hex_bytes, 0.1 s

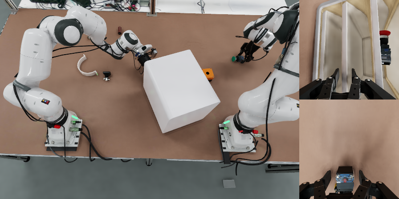R 696 1050 807, -14 99 -2, 8 0 -100, 67. L 61 972 586, 57 32 -76, 14 -95 -29, 32. Camera 1066, 1 91 41, 100 -1 0

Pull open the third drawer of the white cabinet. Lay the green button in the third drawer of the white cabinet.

80080080080080080042E800800800800800800A38
